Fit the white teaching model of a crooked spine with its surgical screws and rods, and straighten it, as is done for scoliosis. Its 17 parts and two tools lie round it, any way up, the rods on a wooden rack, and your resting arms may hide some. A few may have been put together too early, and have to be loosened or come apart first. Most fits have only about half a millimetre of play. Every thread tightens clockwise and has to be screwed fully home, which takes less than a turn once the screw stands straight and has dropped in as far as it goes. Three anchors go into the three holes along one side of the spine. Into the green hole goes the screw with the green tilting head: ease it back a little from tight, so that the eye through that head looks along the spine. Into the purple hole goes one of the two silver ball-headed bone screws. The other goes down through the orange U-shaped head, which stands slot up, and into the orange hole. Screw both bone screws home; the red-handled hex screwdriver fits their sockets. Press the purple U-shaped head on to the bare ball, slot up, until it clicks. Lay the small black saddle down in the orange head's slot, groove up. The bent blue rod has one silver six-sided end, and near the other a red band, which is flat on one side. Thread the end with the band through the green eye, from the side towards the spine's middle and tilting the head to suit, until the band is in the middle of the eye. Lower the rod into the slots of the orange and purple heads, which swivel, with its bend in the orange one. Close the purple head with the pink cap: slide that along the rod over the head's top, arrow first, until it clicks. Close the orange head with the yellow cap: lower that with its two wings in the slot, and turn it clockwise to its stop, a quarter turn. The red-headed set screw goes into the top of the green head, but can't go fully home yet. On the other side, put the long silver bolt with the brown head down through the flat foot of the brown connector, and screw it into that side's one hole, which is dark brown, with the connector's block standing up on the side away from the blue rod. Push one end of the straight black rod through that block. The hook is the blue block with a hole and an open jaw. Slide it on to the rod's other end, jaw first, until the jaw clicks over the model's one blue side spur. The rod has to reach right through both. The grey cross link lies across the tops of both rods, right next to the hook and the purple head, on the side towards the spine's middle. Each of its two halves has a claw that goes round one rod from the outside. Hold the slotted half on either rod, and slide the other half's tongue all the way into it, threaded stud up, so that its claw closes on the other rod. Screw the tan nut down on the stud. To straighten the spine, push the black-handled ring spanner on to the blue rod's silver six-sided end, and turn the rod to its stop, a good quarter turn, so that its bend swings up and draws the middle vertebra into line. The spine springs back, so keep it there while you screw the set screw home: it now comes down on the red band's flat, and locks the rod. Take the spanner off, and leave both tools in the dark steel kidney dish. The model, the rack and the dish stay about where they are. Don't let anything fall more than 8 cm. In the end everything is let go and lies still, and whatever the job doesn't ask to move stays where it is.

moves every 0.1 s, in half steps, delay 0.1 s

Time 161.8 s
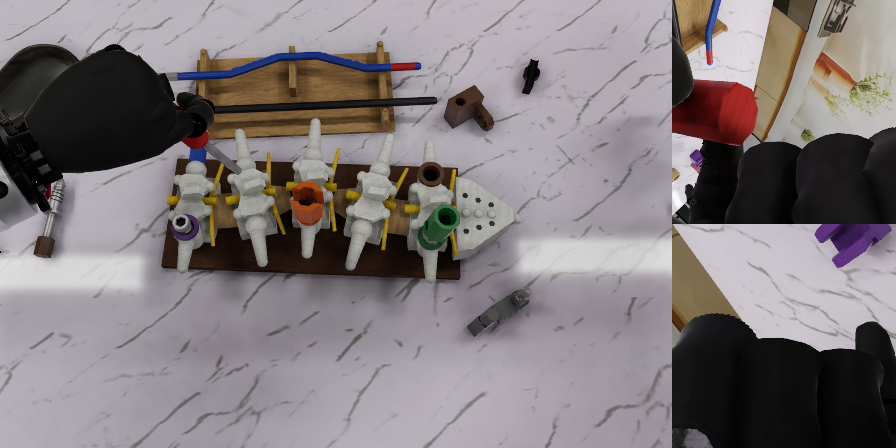C569 R610657349517598502511500401043e614570244 L457629327522590537569459560019e378570231

R538512523502524500500 L421546519464430465490
R523506511500512498500 L421548519464432465490
R510502503 L421548523466432466490
L422548525466430464490
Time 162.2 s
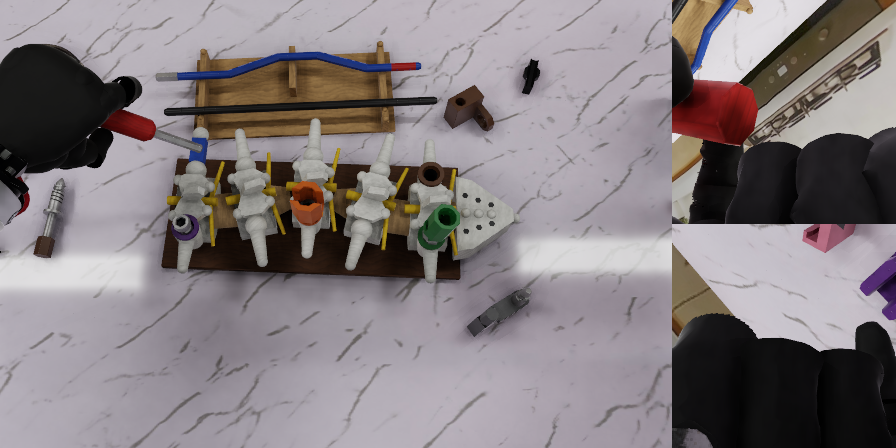C569 R615658352518598500501500400043e612572247 L442637331529592527525466591019e377571228

L422548525466430462490
L420544527468428462490
L420544529470428462490
L422544529470428462490e527550507
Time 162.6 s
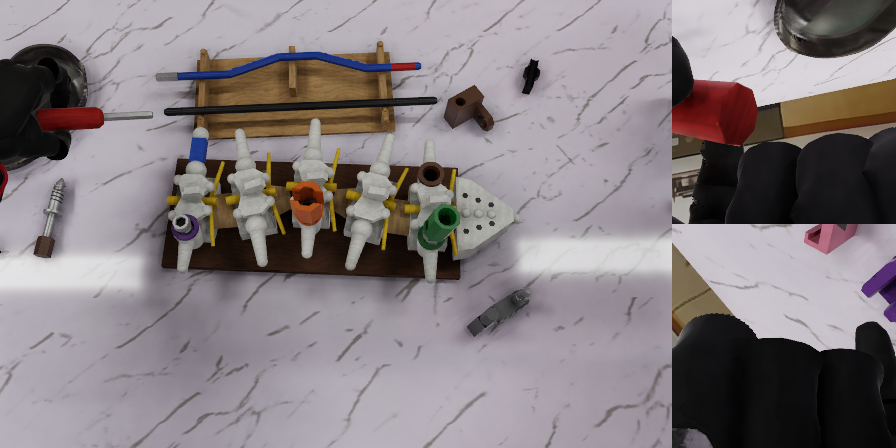C569 R615658352518598500500500400043e612572247 L423648337543587523462495592019e381578229

L420544531470428462490e533554514
L424538529476432463490
L428536530478438465490
L445536524483450472490
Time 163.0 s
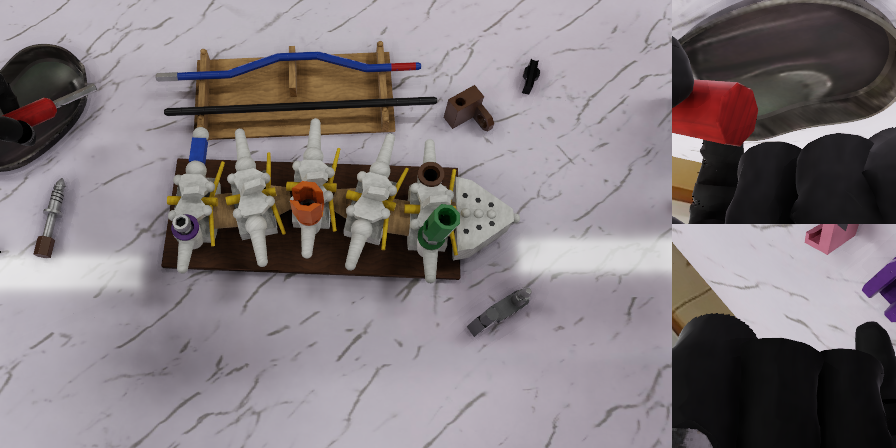C569 R615658352518598500500500400043e612572247 L409656341551581528428523566019e386586232

L457534521488460480490
L478540512493478487490
L491540509497490494490
L500538502
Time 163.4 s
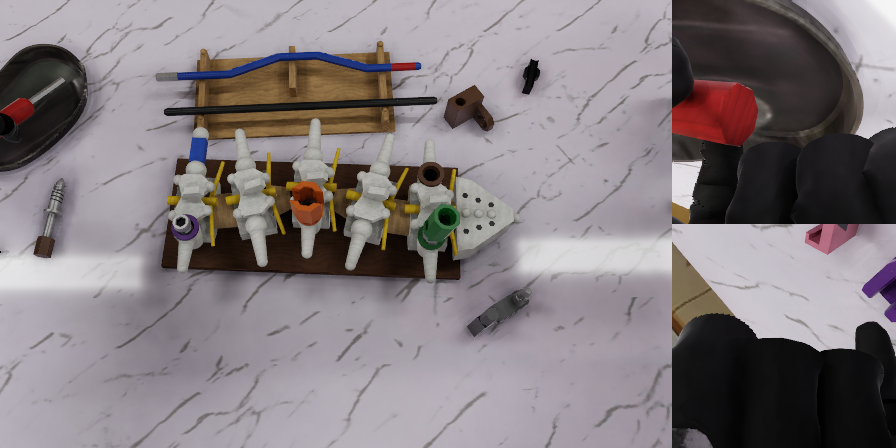C569 R615658352518598500500500400043e612572247 L401665344554577534419537545019e391591237

L504536502
L504522500
L504510498
L504500500
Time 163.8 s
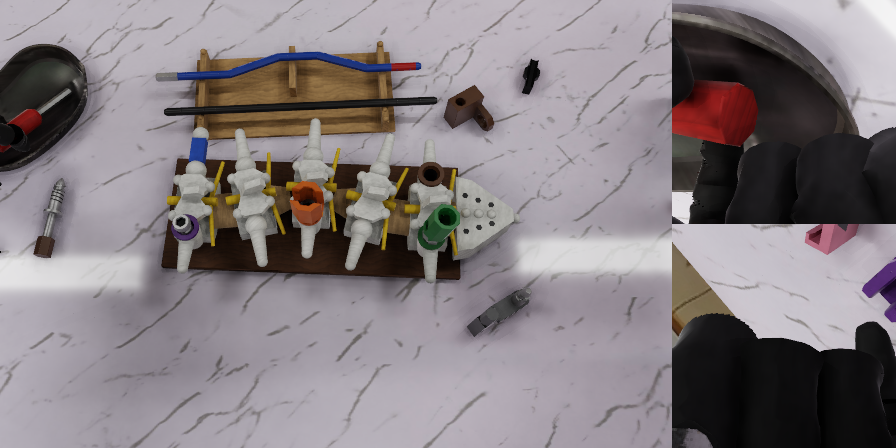C569 R615658352518598500500500400043e612572247 L400669344554577534419537544019e394593238

L504500500
L504500500
L504500500
L504500500
L504500500
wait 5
L500500500500500500521
L500500500500500500521
L500500500500500500513
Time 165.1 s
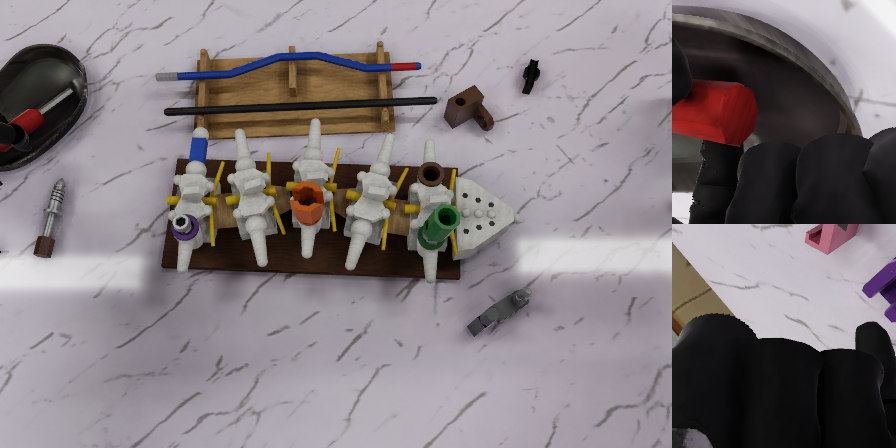C569 R615658352518598500500500400043e612572247 L401669344554577534419537545025e394593238

hold
hold
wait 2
R502512516502498502500 L496486503
R504524533502494502500 L491470507
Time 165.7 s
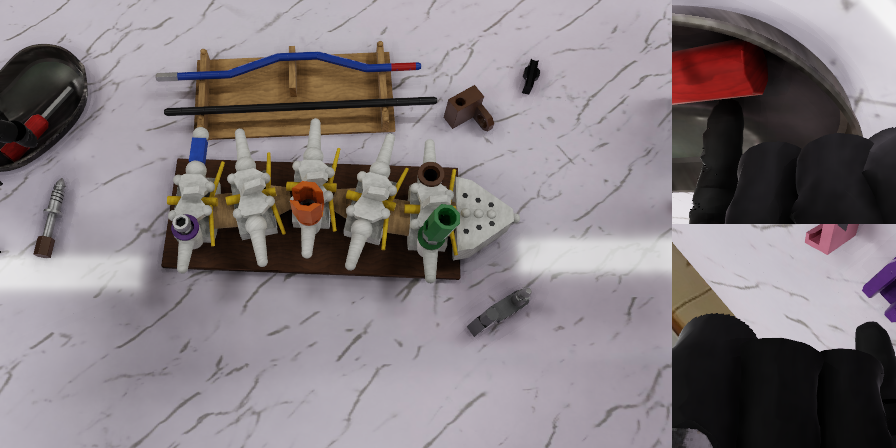C569 R615659353518598501501501400043e611573248 L401669344554577534419537545032e393593238

R505532527 L483456510
R508532517502498500500 L481454510
R507534505 L483462510
R506536497 L487470509
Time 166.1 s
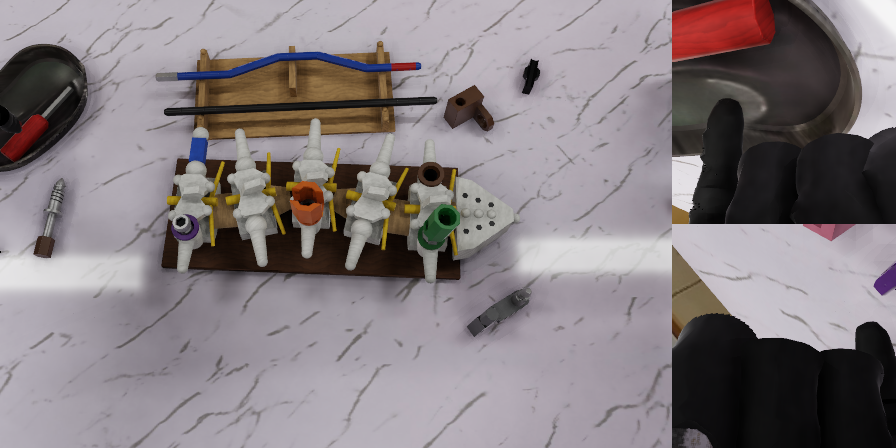C569 R615664358517599503504503400043e605577254 L399662346554577534419538545032e391590238

R504534497 L491482505
R502532498 L494492501
R502520496 L496498500
R502510496 L496498500
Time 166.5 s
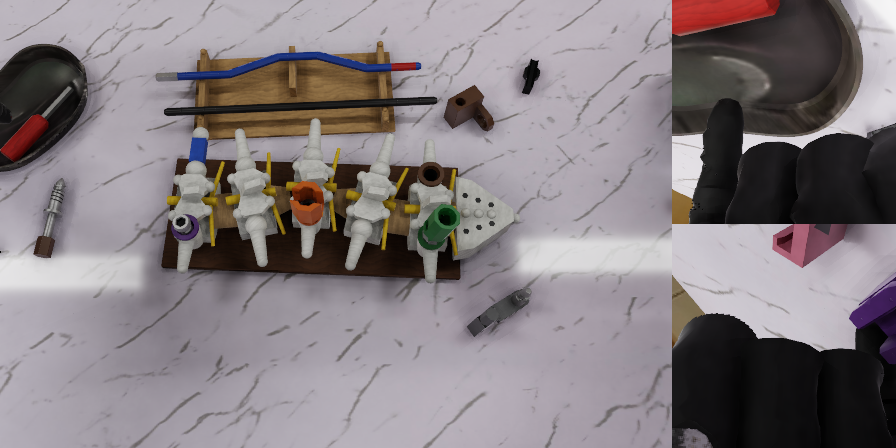C569 R616670358517599503504503400043e601580256 L398659347554577534419537545032e390589238

R502502498498500500467 L496498500
R498502498498500502467 L496498500
R498500498500500502489
R498500500500500500489
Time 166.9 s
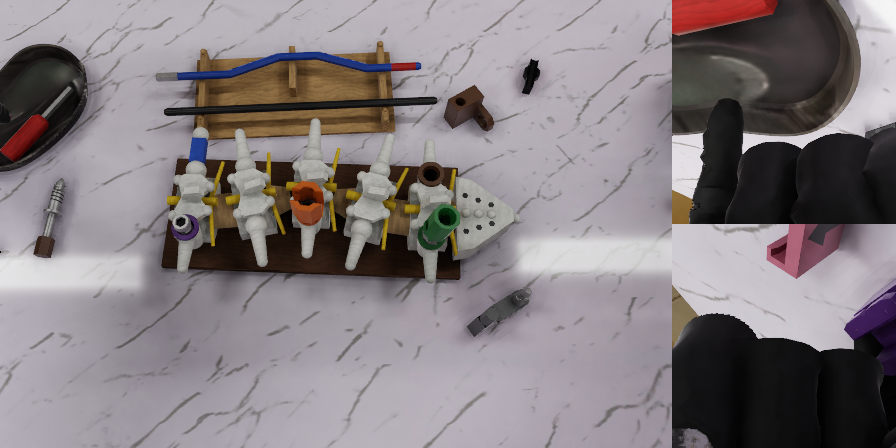C569 R616671358517599502503502400026e601581256 L398659347554577534419537545032e390589238

R500500500500500500489
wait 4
R498476500 L514486486502498496500
R498452500 L527472473507496491500
R478440497502492500490 L553472446512490483511
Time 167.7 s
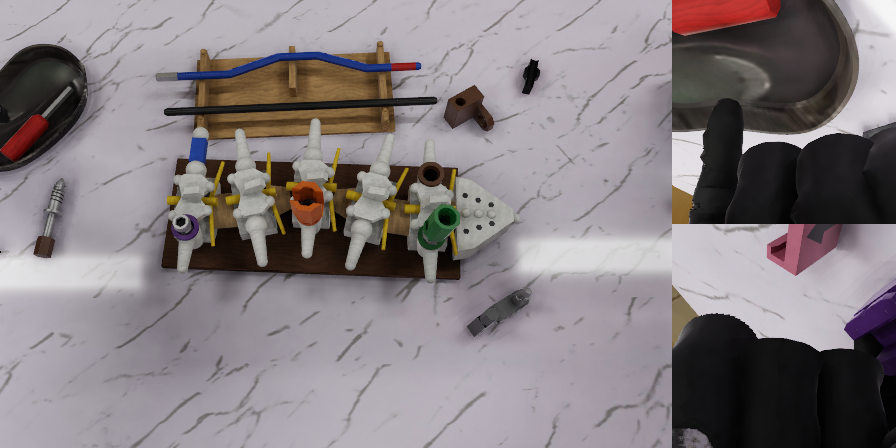C569 R616668357517599501503501400026e603579255 L399657345555575536419538544032e389589235

R451442492502486500490 L572480424513486477511
R408456479502476500490 L590492406513486471506
R383466470502470500490 L594494402516484470500
R368476462500466502490 L595498398516482470500
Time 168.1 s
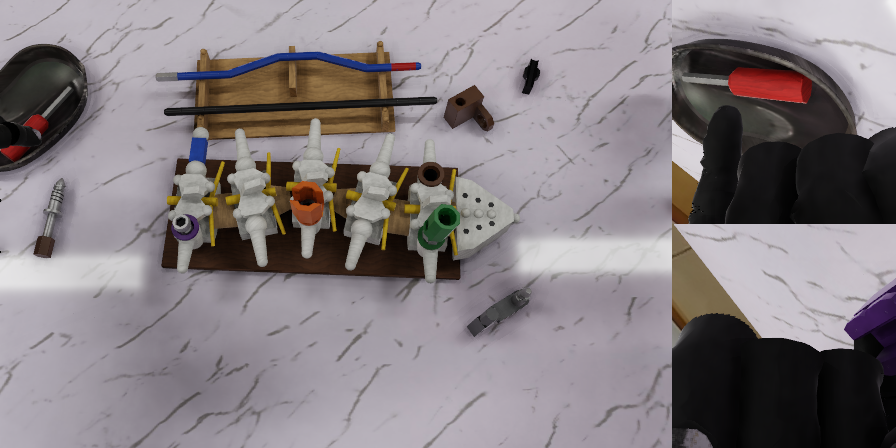C569 R605658354517598504515502401026e610573249 L414652331562561550422547541042e390594219

R365474464500466502490 L595496398516480468500
R367472464500466500490 L595496397516480468500
R368472462500466500490 L595496398516482468500
R370472460500466500490 L590496402516482470500e570500385
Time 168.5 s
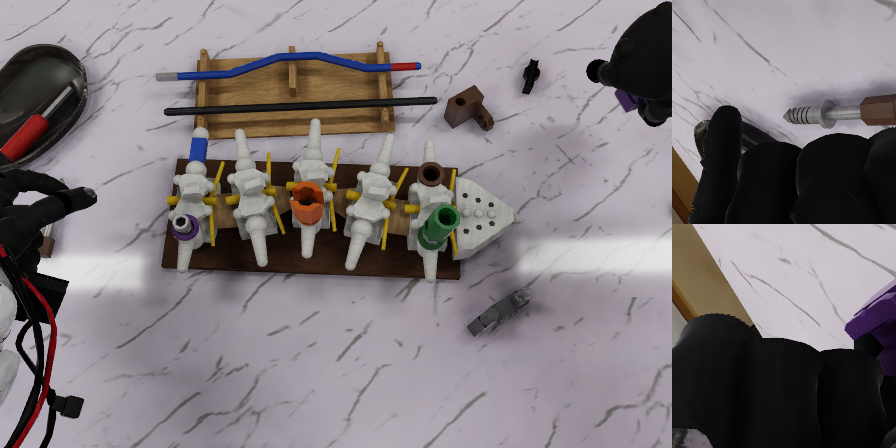C569 R578653347515599508538502407026e613570246 L433650312565539565428558538042e402603195

R370472462500466500490 L588496404514482469500e565486393
R370472462500466500490 L581500413509486473500
R366472462500464500490 L569502426507488477500
R368472462500464500490 L549500447506490485500
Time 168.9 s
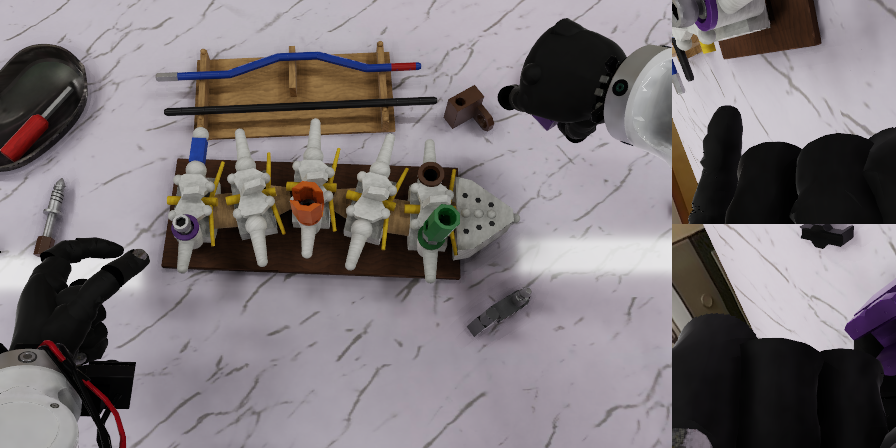C569 R552648339513599511559501419026e612570249 L448648296563519576435567537042e414601176

R368472462502466502490 L537502462503494488500
R370472462502466502490e470518531 L520502480503498494500
R370472462500466500490 L509502491
R369470464500466500490
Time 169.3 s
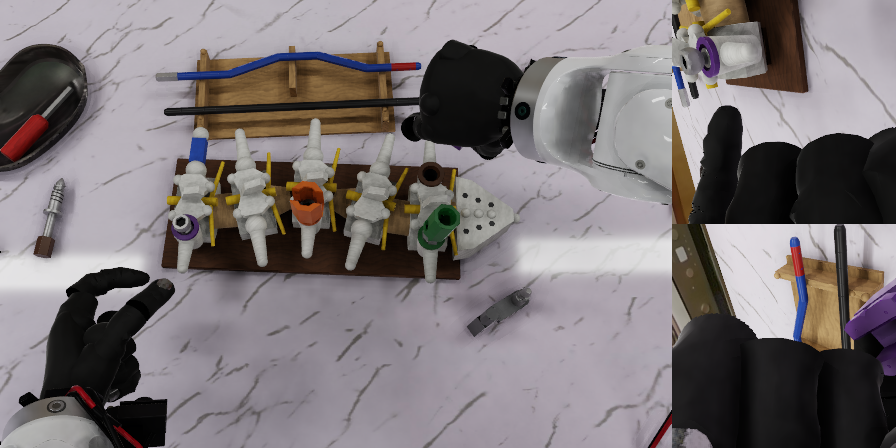C569 R526643331510599514577502436026e607572255 L454648290561513578438570536042e419599170

R369470464502466500490
R371472465502466500490
R372474463500466500490
R373488465500468500490
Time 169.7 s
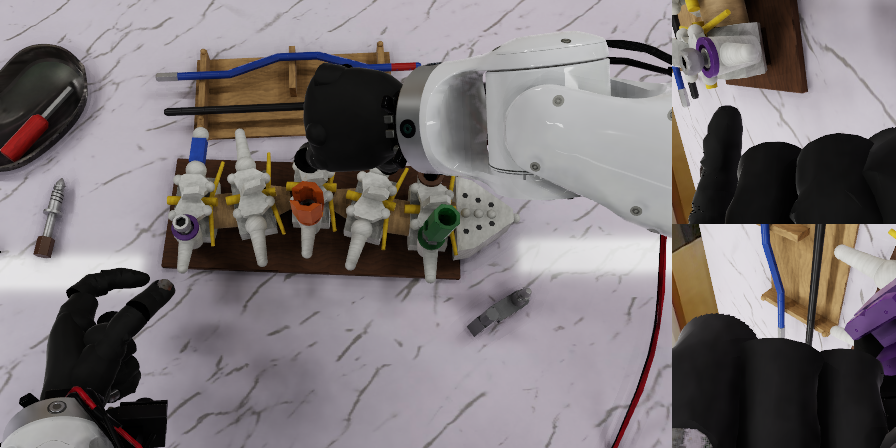C569 R496637322505599516591502459026e594575265 L454648290561513578438570536042e419599170

R373502467500468500490
R377524465500468498490
R383538468500470498490
R403542472500474498490
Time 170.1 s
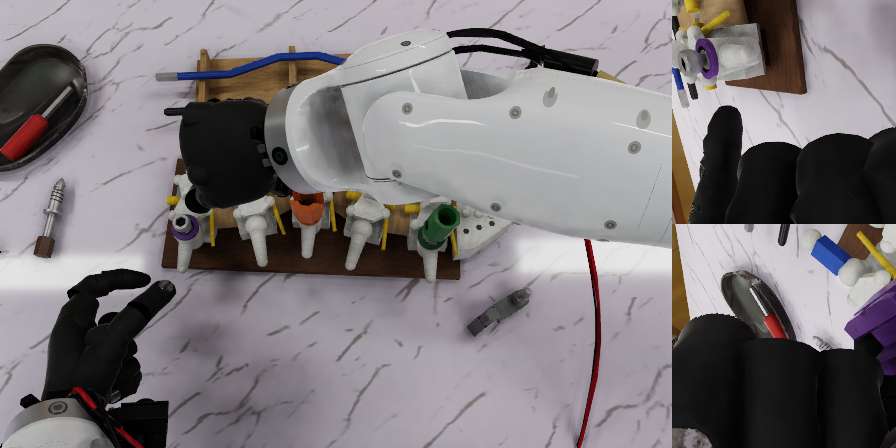C569 R473639316502598517598502479026e579577273 L454648290561513578438570536042e419599169

R420538478500478498490
R447532486500486498490
R465528490500492500490e462516499
R486518496e482514496
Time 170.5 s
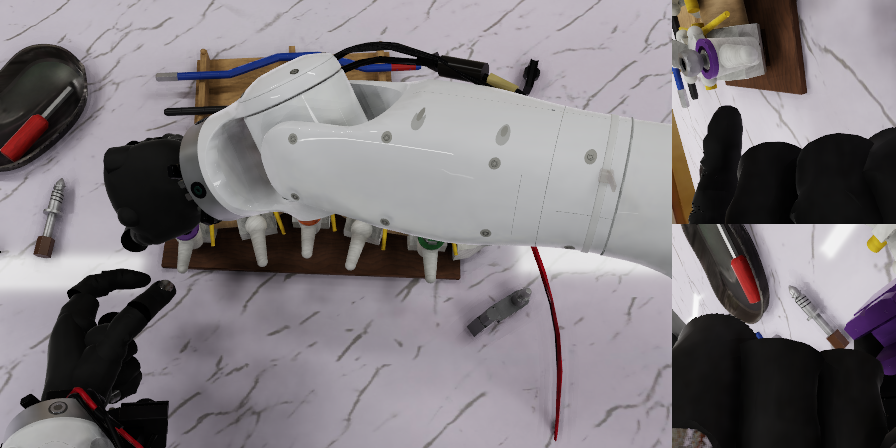C569 R457646312500598518600502493026e565580276 L454648290561513578438570536042e419599169

R496508498
hold
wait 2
R500504500498500502490
R500510500
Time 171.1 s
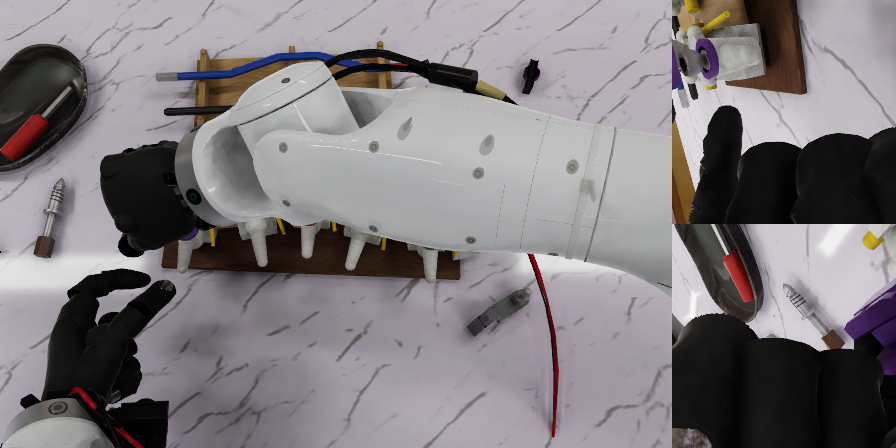C569 R457647311499598518600502493026e564581276 L454648290561513578438570536042e419599169

R500514502
R500512500498502502490
R500510500
R500510500
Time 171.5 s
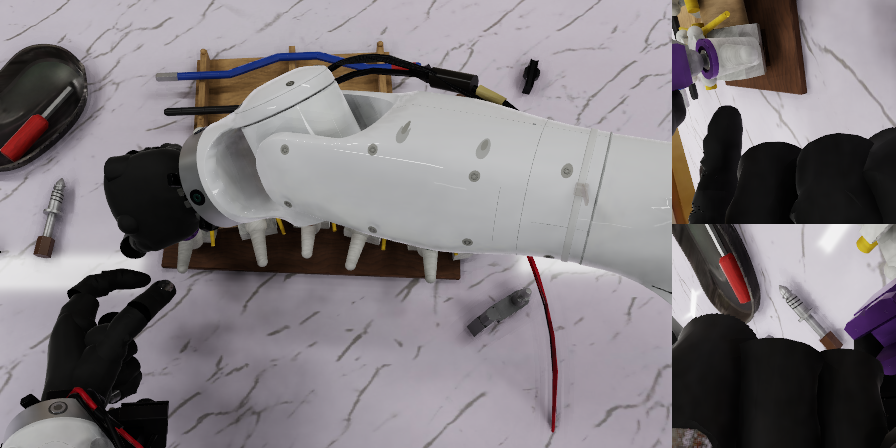C569 R457649312498599516600503493026e563582275 L454648290561513578438570536042e419599169

R500508500
R500504498
R502504500
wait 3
R502508500
R502514500
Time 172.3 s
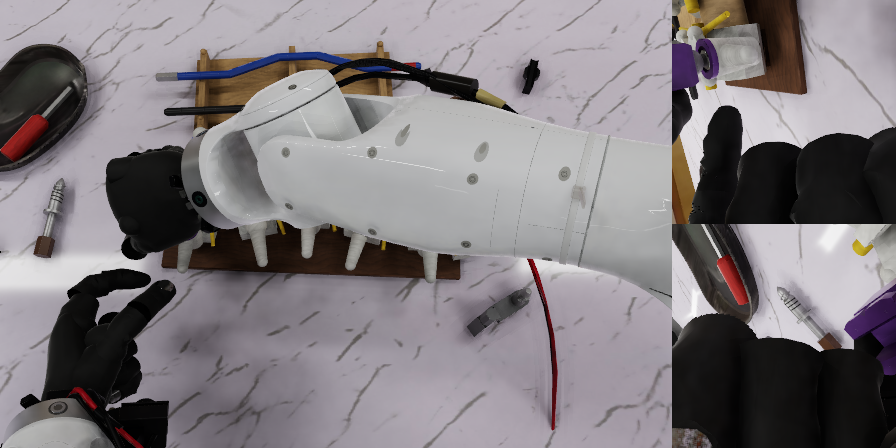C569 R457650312498599516600503493026e563582275 L454648290561513578438570536042e419599169

R502516500
R500516500
R500508500
R502504500
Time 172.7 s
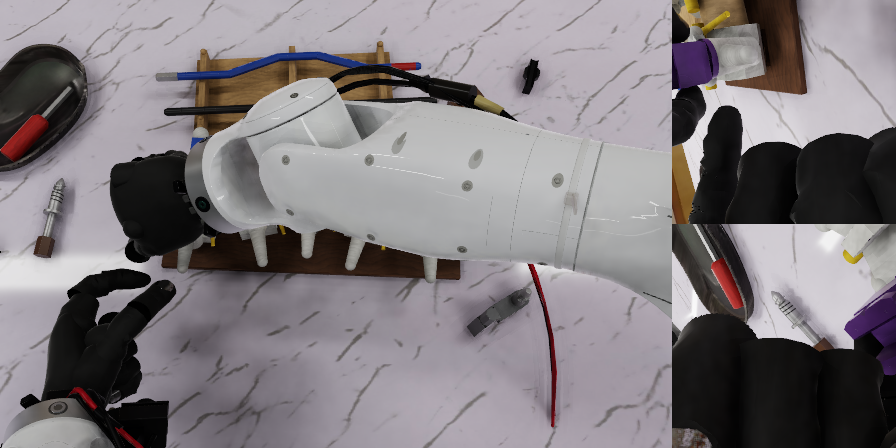C569 R457652312498599516600504492026e562583275 L454648290561513578438570536042e419599169

R502504500
R502504500
R502504500
R502504500
R502504500
R502504500
R502504500
R502504500
R502504500
R502504500
R502504500
R502498500
R502492500
R502494500
R500494500
R500494502
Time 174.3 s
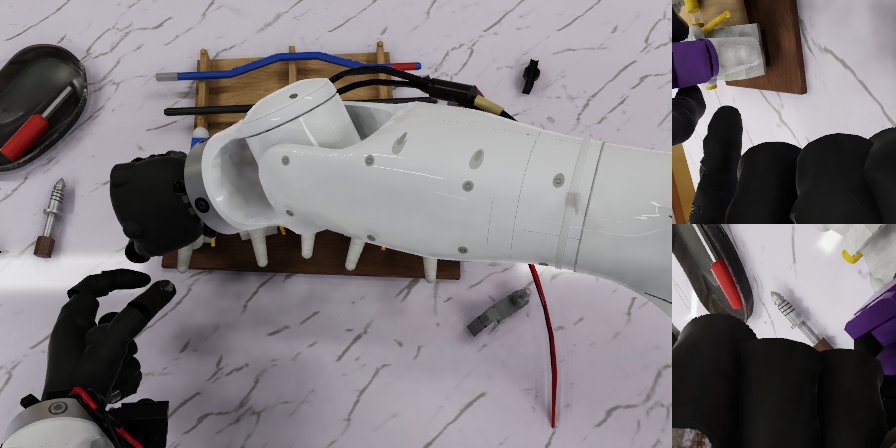C569 R457652311498599516600503492026e562583275 L454648290561513578438570536042e419599169

R500494502
R500496502
R500496502
R500496502
R500496502
hold
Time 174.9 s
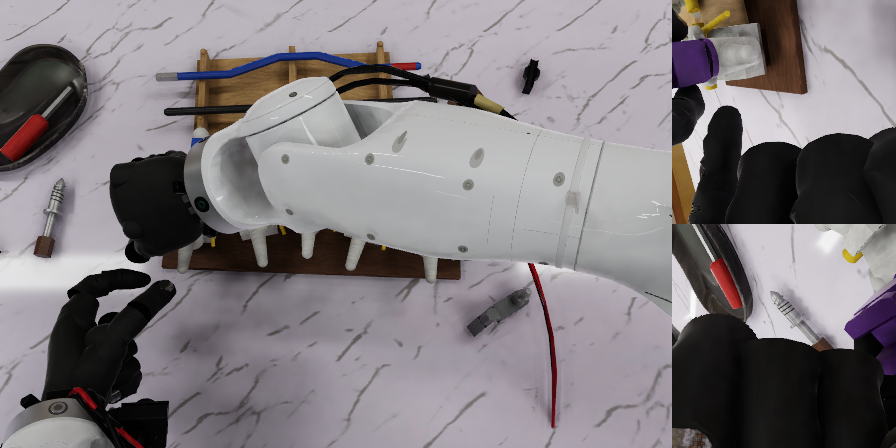C569 R457652311498599516600503492026e563583275 L454648290561513578438570536042e419599169

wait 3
R500496500
R500494500
R500496500
hold
